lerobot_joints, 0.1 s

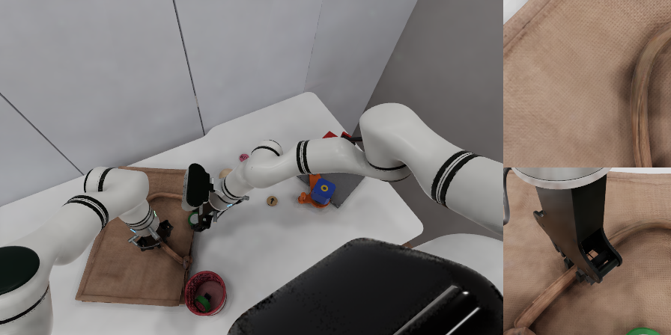R joints 70 111 -149 -43 -90 -32 155, 412 70 48, 22 48 -85, 91 -42 0, 41. L joints -73 -97 -16 -37 -99 58 130, 401 179 35, 2 4 -100, 26 -97 -3, 13. Camera 103 65 776, 45 -23 -86, -46 -89 0
{"right_j1.pos": 70.0, "right_j2.pos": 110.8, "right_j3.pos": -149.5, "right_j4.pos": -42.7, "right_j5.pos": -90.0, "right_j6.pos": -32.3, "right_j7.pos": 154.7, "right_grip.pos": 70, "left_j1.pos": -73.0, "left_j2.pos": -96.7, "left_j3.pos": -16.3, "left_j4.pos": -37.5, "left_j5.pos": -99.1, "left_j6.pos": 57.9, "left_j7.pos": 130.0, "left_grip.pos": 21}

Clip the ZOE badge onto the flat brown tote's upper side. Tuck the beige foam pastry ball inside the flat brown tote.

{"right_j1.pos": 69.4, "right_j2.pos": 110.4, "right_j3.pos": -149.7, "right_j4.pos": -44.2, "right_j5.pos": -90.6, "right_j6.pos": -30.8, "right_j7.pos": 155.4, "right_grip.pos": 50, "left_j1.pos": -72.5, "left_j2.pos": -97.4, "left_j3.pos": -17.5, "left_j4.pos": -35.3, "left_j5.pos": -100.9, "left_j6.pos": 58.4, "left_j7.pos": 133.0, "left_grip.pos": 0}
